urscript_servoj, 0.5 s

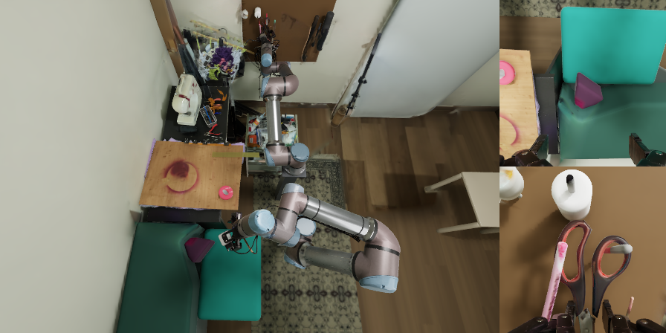R joints 5 -21 50 -210 -95 -201, 194 -1201 239, 0 -100 1, -93 1 37, 32. L joints 73 -125 112 -101 -80 -15, 374 281 404, 44 4 -90, -3 100 3, 87. Camera 284 394 1450, 1 -38 -93, -100 -2 0
servoj([0.0817, -0.3686, 0.8665, -3.6640, -1.6558, -3.5154]) # right
rq_move(163) # right
servoj([1.2751, -2.1854, 1.9627, -1.7667, -1.4040, -0.2704]) # left
rq_move(1) # left

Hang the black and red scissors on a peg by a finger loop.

servoj([0.0805, -0.3473, 0.8260, -3.6432, -1.6539, -3.5150]) # right
rq_move(255) # right
rq_move(0) # left
